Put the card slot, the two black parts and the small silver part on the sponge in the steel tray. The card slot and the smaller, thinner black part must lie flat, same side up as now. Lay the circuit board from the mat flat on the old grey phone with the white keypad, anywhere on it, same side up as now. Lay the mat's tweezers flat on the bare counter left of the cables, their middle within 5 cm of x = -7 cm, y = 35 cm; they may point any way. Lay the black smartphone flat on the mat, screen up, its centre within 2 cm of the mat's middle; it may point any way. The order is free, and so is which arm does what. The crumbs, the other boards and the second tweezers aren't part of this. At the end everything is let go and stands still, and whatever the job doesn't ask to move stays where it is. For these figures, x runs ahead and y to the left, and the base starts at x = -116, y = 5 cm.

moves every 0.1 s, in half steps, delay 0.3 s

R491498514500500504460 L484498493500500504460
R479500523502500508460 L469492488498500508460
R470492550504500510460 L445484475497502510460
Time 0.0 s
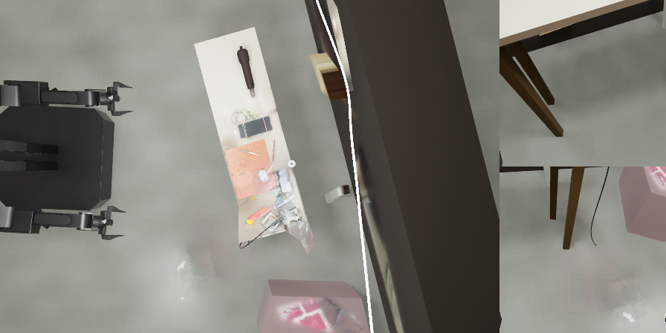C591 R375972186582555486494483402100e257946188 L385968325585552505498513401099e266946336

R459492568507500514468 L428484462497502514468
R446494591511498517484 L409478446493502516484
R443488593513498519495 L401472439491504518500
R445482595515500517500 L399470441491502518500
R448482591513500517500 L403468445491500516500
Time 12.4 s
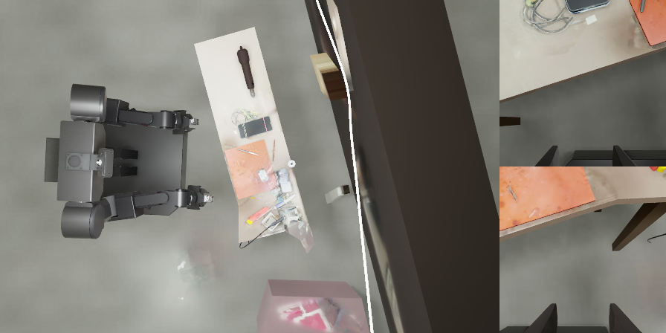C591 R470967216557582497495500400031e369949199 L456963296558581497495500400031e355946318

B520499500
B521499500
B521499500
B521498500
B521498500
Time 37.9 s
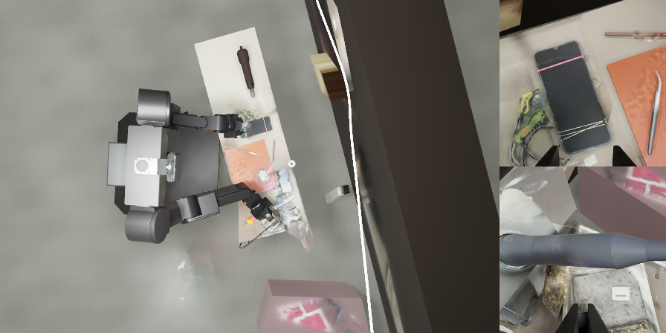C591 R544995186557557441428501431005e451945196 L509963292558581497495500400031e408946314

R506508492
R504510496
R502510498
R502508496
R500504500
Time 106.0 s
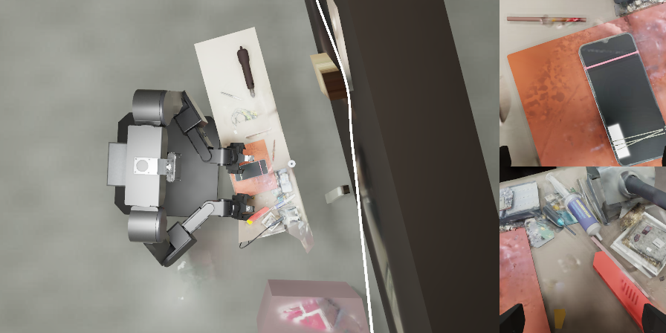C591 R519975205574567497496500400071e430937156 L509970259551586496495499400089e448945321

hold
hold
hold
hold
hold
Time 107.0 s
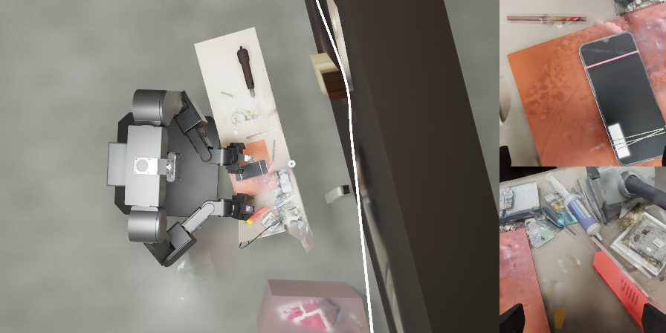C591 R519975205574567497496500400071e430937156 L509970259551586496495499400089e447945321

done
